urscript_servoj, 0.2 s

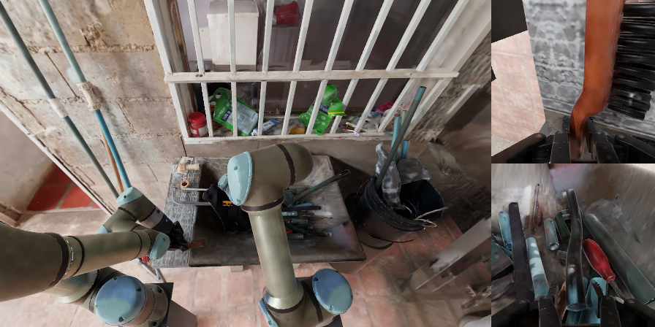R joints 109 -50 114 -118 -125 -37, 381 -190 203, -28 -70 -66, -93 37 0, 42. L joints 68 -93 156 -148 -125 65, 212 191 315, -27 -50 -82, 95 0 -31, 21. Camera -116 -37 1223, 64 -3 -77, -4 -100 1
servoj([1.8996, -0.8716, 1.9833, -2.0538, -2.1838, -0.6459]) # right
rq_move(131) # right
servoj([1.1799, -1.6305, 2.7180, -2.5889, -2.1841, 1.1329]) # left
rq_move(194) # left

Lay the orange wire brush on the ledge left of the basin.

servoj([1.8972, -0.8716, 1.9841, -2.0536, -2.1853, -0.6471]) # right
rq_move(133) # right
servoj([1.1801, -1.6276, 2.7161, -2.5869, -2.1839, 1.1338]) # left
rq_move(255) # left
